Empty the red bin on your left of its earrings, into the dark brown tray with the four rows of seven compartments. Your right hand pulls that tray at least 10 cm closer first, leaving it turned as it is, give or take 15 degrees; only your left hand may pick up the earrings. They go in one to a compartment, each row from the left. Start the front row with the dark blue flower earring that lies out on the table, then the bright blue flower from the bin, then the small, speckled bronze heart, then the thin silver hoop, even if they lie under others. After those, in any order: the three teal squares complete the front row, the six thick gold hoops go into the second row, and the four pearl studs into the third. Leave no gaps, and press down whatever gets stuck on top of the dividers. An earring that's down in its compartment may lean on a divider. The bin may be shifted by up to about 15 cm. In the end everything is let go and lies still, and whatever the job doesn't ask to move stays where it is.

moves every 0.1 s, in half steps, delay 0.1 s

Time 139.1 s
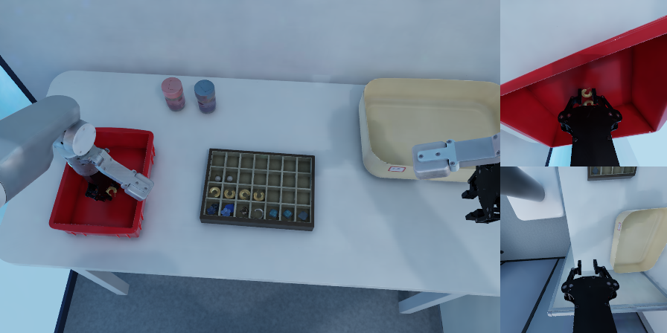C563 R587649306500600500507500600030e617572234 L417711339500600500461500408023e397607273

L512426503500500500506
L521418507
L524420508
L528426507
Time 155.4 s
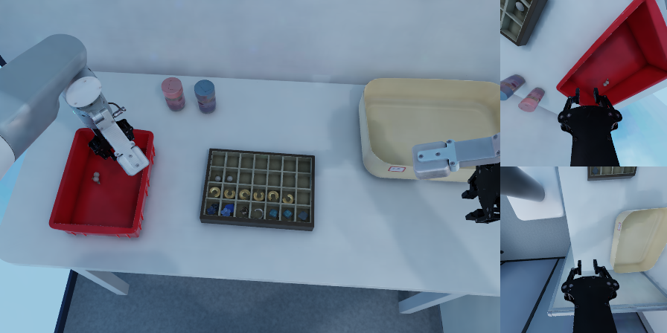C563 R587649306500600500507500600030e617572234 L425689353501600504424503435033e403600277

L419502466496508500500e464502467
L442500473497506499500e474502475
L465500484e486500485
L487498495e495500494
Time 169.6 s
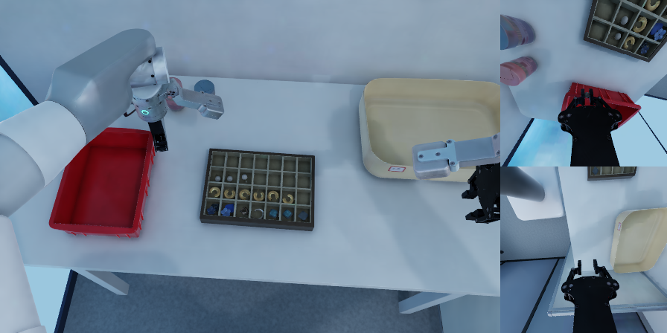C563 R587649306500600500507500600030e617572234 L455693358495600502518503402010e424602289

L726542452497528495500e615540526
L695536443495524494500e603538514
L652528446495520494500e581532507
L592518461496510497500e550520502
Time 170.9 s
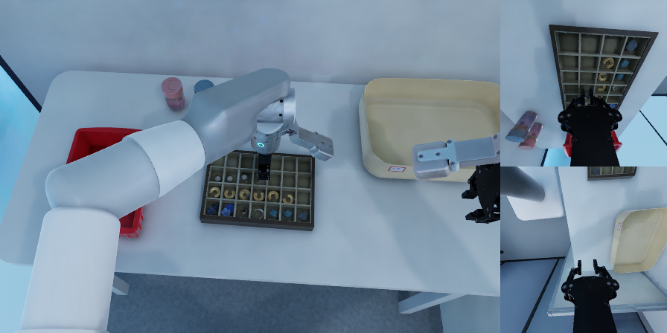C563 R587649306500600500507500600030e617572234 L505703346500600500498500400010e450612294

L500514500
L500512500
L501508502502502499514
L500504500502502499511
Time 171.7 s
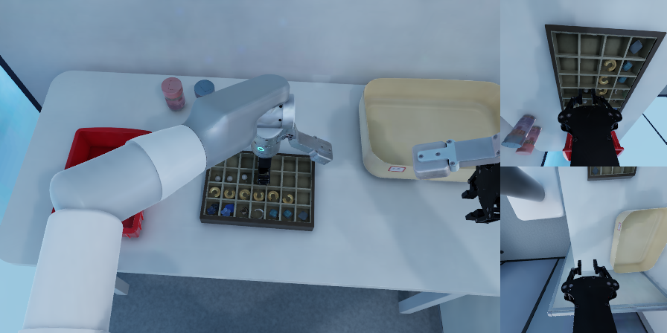C563 R587649306500600500507500600030e617572234 L505706346500600500498500400021e450614294

L489440505
L481428507
L486452507e486456498
L494480505e497474499
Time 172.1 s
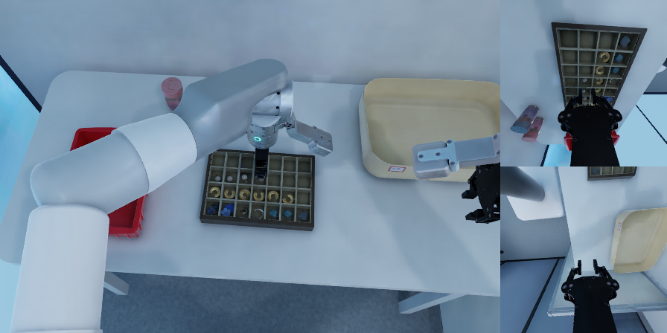C563 R587649306500600500507500600030e617572234 L503696346500600499498499400021e447608294

L493496504
hold
hold
hold
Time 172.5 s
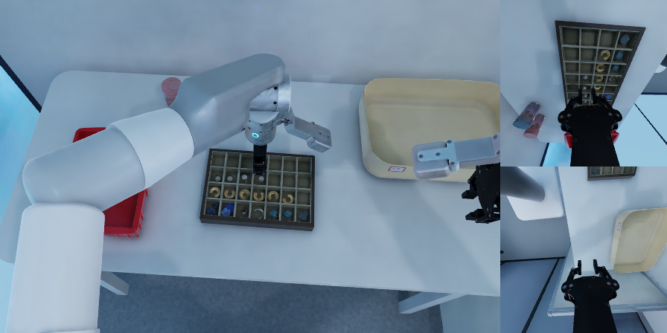C563 R587649306500600500507500600030e617572234 L502694346500600500498500400021e447605294

hold
L495474498500502500510
L488448495500500500510
L483434497502498499516
L481432498502500499511
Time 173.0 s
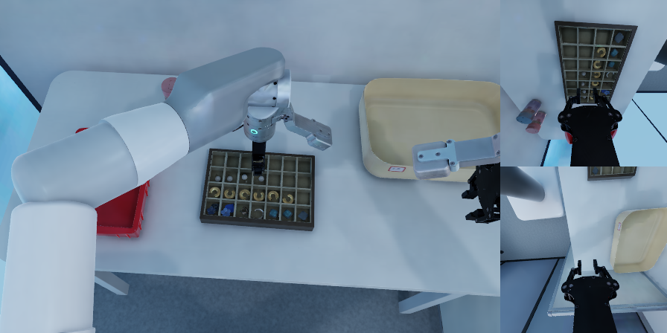C563 R587649306500600500507500600030e617572234 L501688345500600500497500400031e445601293

L482432495500500500517e484442486
L483432497500498500512e488440484
L484456503503500501507
L493484504
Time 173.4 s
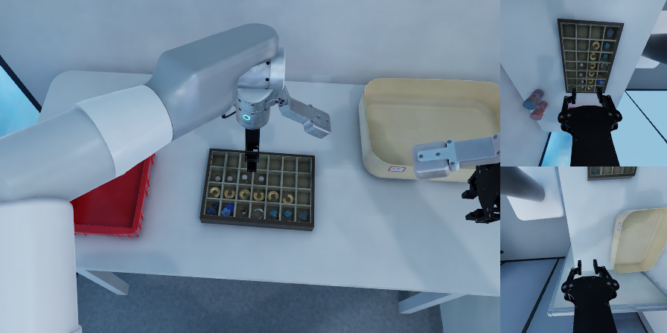C563 R587649306500600500507500600030e617572234 L498676344500600500497500400049e442592291

hold
hold
hold
hold
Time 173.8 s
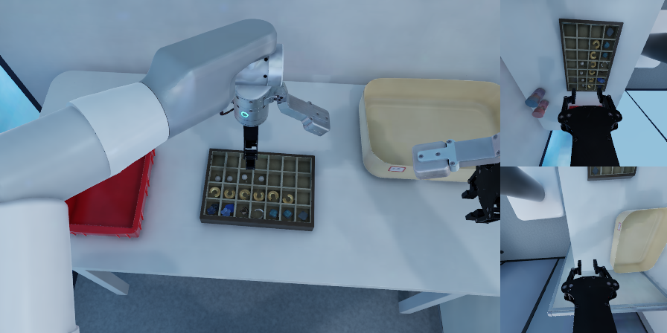C563 R587649306500600500507500600030e617572234 L498675344500600500497500400050e442590291

hold
hold
hold
hold
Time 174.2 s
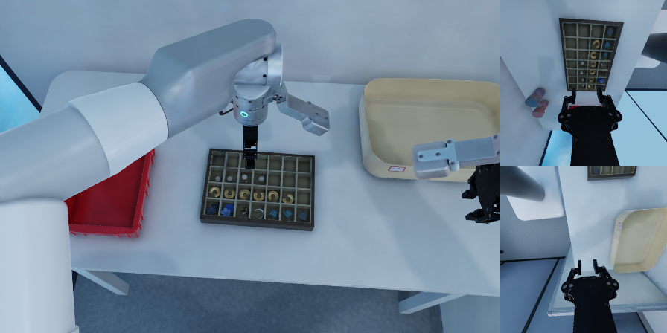C563 R587649306500600500507500600030e617572234 L497675344500600500497500400050e442590291

hold
hold
hold
hold
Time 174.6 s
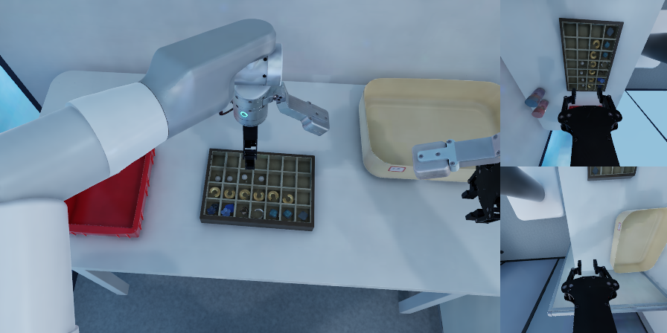C563 R587649306500600500507500600030e617572234 L497675344500600500497500400050e442590291

hold
hold
hold
hold
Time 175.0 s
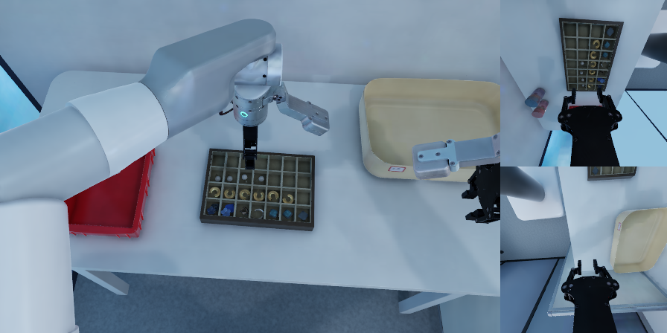C563 R587649306500600500507500600030e617572234 L497675344500600500497500400050e442590291

done
